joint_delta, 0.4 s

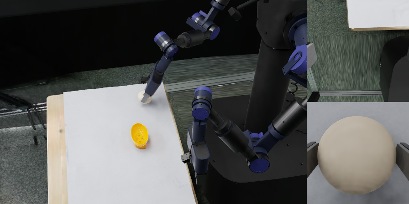R joints 124 -96 -108 -74 -12 93 52, 509 -135 60, 37 -14 -92, -34 -94 0, 71. L joints 59 82 -92 -108 -13 140 -19, 412 478 224, -1 0 -100, -1 -100 0, 90. Camera 740 1512 1598, -12 -71 -69, -99 16 0

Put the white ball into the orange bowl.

R505505493482505519501494
